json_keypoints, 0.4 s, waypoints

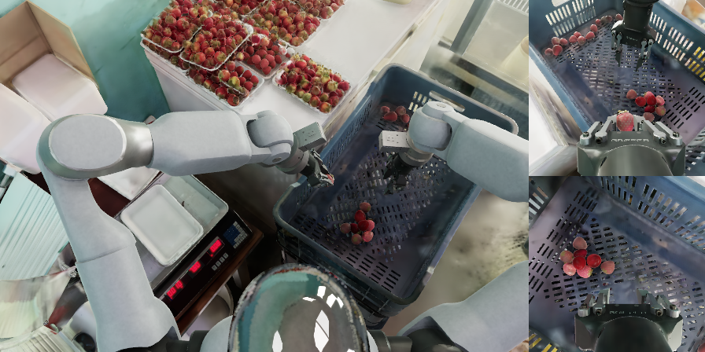R 454 -283 222, 2 11 -99, 100 -9 1, 45. L 435 -123 305, 10 -52 -85, -97 -23 2, 28. Camera -30 22 1277, 44 2 -90, 0 -100 -2
{"right": {"points": [451.9, -296.0, 341.3, 421.8, -280.1, 221.8, 486.0, -286.0, 222.2]}, "left": {"points": [422.4, -60.5, 406.5, 411.7, -128.1, 305.1, 458.3, -117.3, 304.3]}}

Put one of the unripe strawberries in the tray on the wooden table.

{"right": {"points": [390.1, -216.6, 326.4, 358.5, -215.8, 206.4, 421.9, -210.6, 206.6]}, "left": {"points": [440.4, 18.3, 436.6, 436.7, -50.8, 335.9, 480.7, -36.6, 335.2]}}
